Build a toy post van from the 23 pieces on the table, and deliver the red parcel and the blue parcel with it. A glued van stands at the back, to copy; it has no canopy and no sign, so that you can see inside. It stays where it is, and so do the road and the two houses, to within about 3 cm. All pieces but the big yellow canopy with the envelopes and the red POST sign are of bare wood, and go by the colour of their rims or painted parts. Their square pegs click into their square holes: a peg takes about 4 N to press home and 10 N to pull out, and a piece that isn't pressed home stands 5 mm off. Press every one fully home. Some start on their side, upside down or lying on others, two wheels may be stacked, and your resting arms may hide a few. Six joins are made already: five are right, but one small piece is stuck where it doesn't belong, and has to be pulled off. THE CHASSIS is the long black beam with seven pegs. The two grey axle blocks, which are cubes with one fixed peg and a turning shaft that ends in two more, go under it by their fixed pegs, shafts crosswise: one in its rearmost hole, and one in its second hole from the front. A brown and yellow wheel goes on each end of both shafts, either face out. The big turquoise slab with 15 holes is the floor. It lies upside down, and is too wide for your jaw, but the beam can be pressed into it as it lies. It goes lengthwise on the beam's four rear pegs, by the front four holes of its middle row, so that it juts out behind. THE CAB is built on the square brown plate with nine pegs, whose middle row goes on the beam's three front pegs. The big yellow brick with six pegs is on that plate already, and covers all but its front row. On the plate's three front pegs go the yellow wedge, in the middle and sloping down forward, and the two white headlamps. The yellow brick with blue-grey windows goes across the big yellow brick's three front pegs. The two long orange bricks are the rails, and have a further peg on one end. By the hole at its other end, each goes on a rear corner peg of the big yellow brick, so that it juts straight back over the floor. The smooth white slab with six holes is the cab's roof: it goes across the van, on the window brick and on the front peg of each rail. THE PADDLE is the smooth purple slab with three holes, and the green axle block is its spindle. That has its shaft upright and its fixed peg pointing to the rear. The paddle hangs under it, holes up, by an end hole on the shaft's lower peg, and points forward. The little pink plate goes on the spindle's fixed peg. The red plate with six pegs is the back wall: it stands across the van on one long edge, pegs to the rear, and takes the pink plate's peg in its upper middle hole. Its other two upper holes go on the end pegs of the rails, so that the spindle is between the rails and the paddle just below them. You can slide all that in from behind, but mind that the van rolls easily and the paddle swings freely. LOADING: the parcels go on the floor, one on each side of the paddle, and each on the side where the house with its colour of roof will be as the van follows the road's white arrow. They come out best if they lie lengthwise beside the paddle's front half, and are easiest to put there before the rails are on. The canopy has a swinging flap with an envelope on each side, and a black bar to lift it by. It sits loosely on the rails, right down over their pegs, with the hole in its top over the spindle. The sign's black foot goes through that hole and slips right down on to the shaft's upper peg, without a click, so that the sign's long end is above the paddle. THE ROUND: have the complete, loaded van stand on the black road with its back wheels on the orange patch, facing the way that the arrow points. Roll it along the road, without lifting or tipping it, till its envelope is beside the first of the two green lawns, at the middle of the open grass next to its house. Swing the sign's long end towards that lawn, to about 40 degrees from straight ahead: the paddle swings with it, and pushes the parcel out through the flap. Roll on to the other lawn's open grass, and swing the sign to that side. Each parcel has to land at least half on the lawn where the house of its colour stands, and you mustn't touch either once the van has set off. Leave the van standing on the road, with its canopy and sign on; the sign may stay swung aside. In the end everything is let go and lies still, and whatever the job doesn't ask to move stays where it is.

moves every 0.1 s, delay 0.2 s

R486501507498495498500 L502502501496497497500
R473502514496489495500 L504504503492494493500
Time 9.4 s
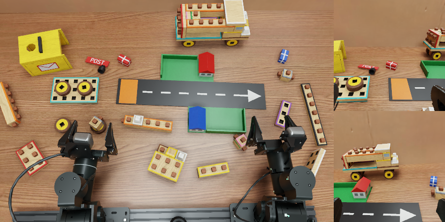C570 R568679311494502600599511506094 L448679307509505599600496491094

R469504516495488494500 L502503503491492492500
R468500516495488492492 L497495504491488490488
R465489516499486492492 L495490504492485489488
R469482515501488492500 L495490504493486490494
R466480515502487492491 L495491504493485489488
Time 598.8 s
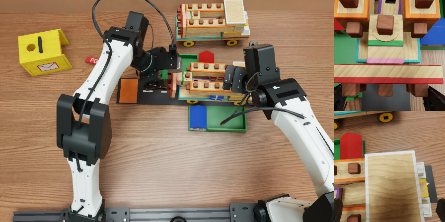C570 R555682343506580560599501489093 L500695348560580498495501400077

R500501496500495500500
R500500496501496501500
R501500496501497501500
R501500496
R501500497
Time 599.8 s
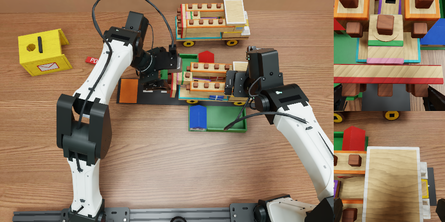C570 R555683341502580560600501496093 L500695348560580498495501400077

hold
R502506504
R504512507500501501500
R503512505
R501516505
R499517506497500500500
R500519507496500499500
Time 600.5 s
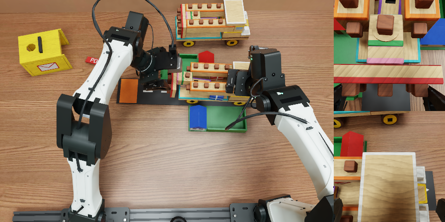C570 R556683343502578563600502494093 L500695348560580498495501400077

R500520505496500499500
R500517504496500499500
R500516504496500499500
R500516506496500499500
R499516507497500499500
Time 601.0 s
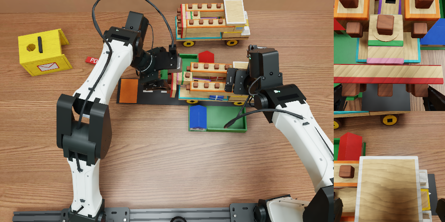C570 R556686345503578563600502494093 L500695348560580498495501400077

R499514506
R499511503
R500511501497499500500
R500510501497499500500
R499511501497500499500
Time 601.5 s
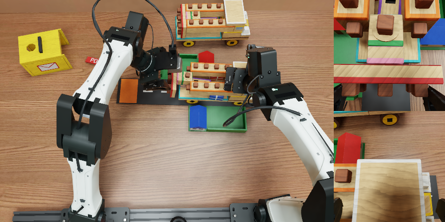C570 R556688347503578563600502494093 L500695348560580498495501400077

R499511501497500499500
R499509501497500499500
R499505500
R498501500
hold
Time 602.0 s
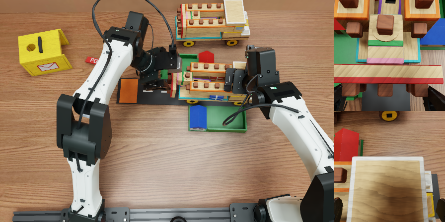C570 R556690347503579561600501494093 L500695348560580498495501400077

hold
R500500501500500500460
R500500501500500500460
R500500500499500500477
R501500500500500500487
R501500500500500500487
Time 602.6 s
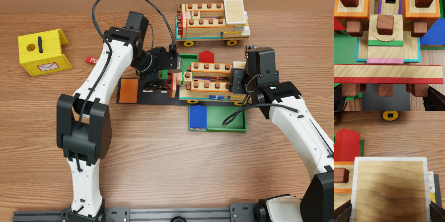C570 R556690347502579561600501495063 L500695348560580498495501400077

R500500500500500500487
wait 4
L501500500
L503499499
L504498499
L504497500
L504496500
L505495500
L506496500
L506497500
L507498500
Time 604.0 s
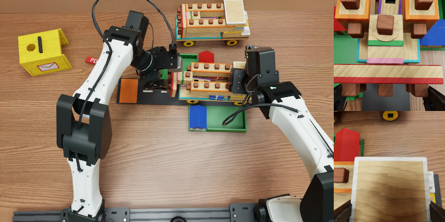C570 R556690347502579561600501495063 L500695348560580498495501400077

L508498499
L510499499
L511500499
L512501499
L512502500
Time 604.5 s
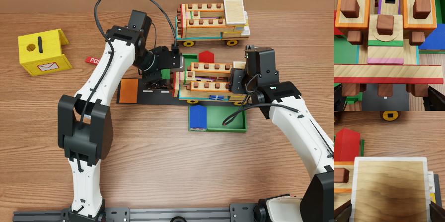C570 R556690347502579561600501495063 L502694348561579497495500400077

L509503500
L507503501
L505503501
L505503501
L505503501
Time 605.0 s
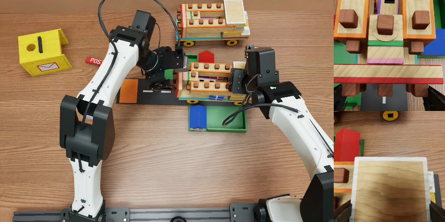C570 R556690347502579561600501495063 L504693347561579497496500400077

L505503501
L504503501
L502504501
L500504501
L500504501
L499504501
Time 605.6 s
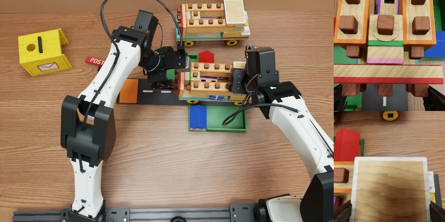C570 R556690347502579561600501495063 L505693347561580498495501400077

L499504501
L499504501
L499504500
L499503500
L499504500
L499503500
L499508500498500498490
L500512499497500496490
L501512498497500496490
L503513496496500498490
L503511496496500499490
L501511496497499500490
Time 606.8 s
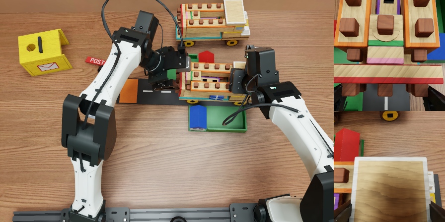C570 R556690347502579561600501494063 L506694348563578498495501400077

L503508497498499499490
L505505497498500498490
L505504499500500498490
L505503502
L506504497499500498490
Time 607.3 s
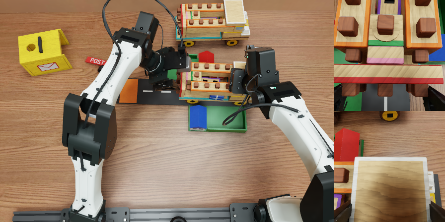C570 R556690347502579561600501494063 L507695348563578497495500400077

L507505493497501498490
L506505493497501498490
L506506491496501498490
L505507488494501498490
L505507486493501498490
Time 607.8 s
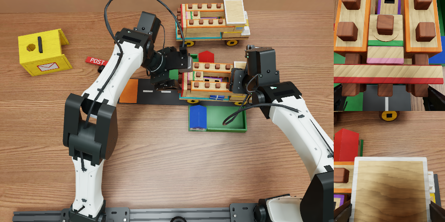C570 R557690347503579561600501494063 L508695348563577498495501400077

L506506489494501497490
L506504491496501497490
L506504492496501497490
L505504493496501497490
L505504493497501497490
L505504493497501497490
L505504493496501497490
L505504493496501497490
L505504493496501497490
L505504493497501497490
L505504493497501498490
L505504493497501499490
L504503493
L504503494
L504503494
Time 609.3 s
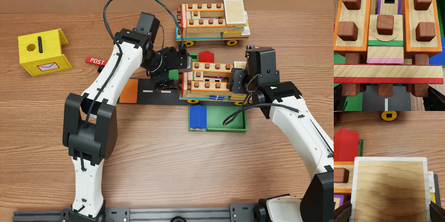C570 R557690347503579561600501494063 L508695348565576497495501400077

L504503494
L504503494
L504503494
L503503494
L503503494
L503503494
L503503494
L503503494
L503503494
L503503494
L505500495499501499490
L507497495499502498490
L507496494499502498490
L507495493499502498490
R498500500 L508494493499502497490
L509493492499503497490
R498500500 L510492493500503496490
R498500500 L510490496501503497490
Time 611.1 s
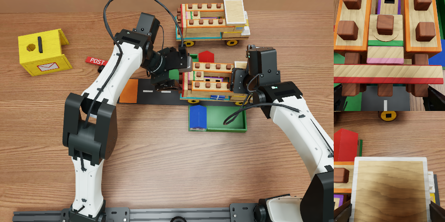C570 R557690347503579561600501494063 L509695348566575496495499400077

L506492497501502498490
L506493498502502498490
L506494498501502498490
L507495497501502498490
L506494497501502498490
L506495497501503498490
L506495497501503499490
L506494497501503499490
L506494498502502499490
L506494498502502498490
L506495498
L505495498
L505495498
L505495498
L505495498
L505495498
L505495498
L505495498
L505495498
L505495498
R477499500500494507490 L520490493501505496490
R456498500500488514490 L535486488501507493490
R435496500500482519490 L549479483501511488490
R414495500500476526490 L561473477500514482490
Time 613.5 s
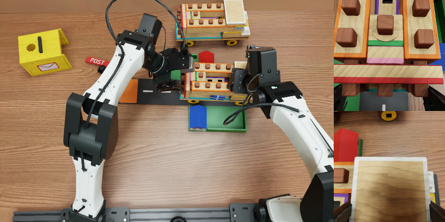C570 R557690347503579561600501494063 L511695347566575497495499400077

R416496499500476526490 L558473478500514482490
R418496498499477525490 L557473477499514482490
R442497497499484519490 L542480482499511487490
R465498496498490512490 L527487488499507492490
R485499496498496506490 L513493493500504497490
